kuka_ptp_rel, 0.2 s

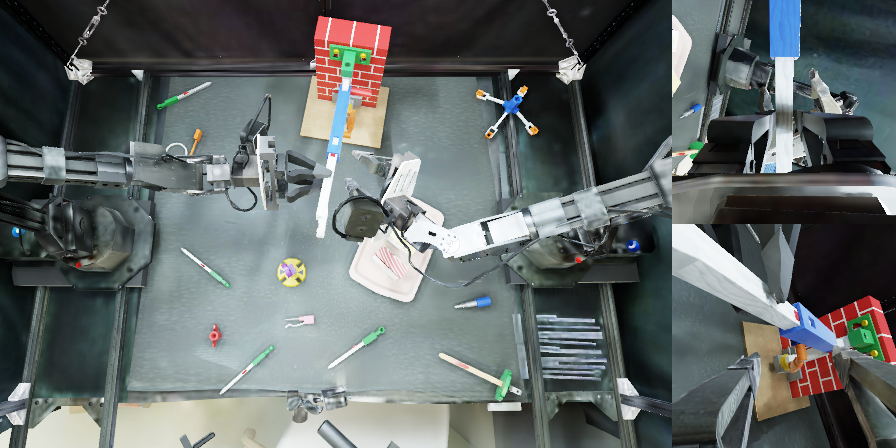R joints 13 -6 34 -81 55 58, 83 -51 238, 69 62 -38, 64 -25 73, 45. L joints 13 -3 46 14 -40 -119, 66 -2 240, 6 -99 -8, 33 -6 94, 14. Camera -165 -10 877, 23 -1 -97, -1 -100 1

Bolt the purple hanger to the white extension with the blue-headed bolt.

R: GRIP(46.4)
L: PTP_REL {A1 0.81, A2 0.19, A3 -0.17, A4 1.51, A5 -0.34, A6 -1.47}
L: GRIP(0.0)
